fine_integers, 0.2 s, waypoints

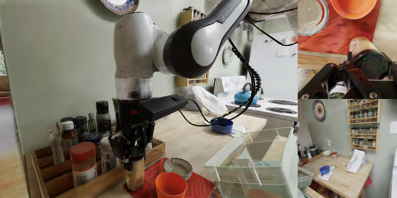R 329 576 78, 0 0 -100, -17 99 0, 48. Camera 51 773 310, 74 -65 -19, -66 -75 1
32868,57633,7780,2647,-31273,-15,4792

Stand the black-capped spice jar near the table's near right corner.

32740,57633,9443,2645,-31238,-30,817
